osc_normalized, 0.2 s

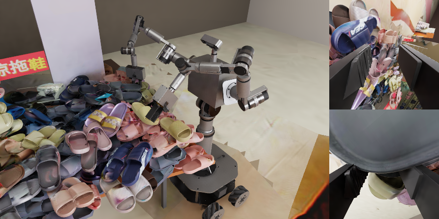R 265 -468 232, -7 -4 -100, 55 -84 0, 48. L 550 214 452, 75 6 -66, 63 25 74, 40. Camera 1066 1092 1197, -46 -68 -56, -83 56 0

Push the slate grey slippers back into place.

[0.044, 0.005, -0.007, 0.001, -0.002, -0.004, -0.31, 0.000, 0.000, 0.000, 0.000, 0.000, 0.000, -0.11]
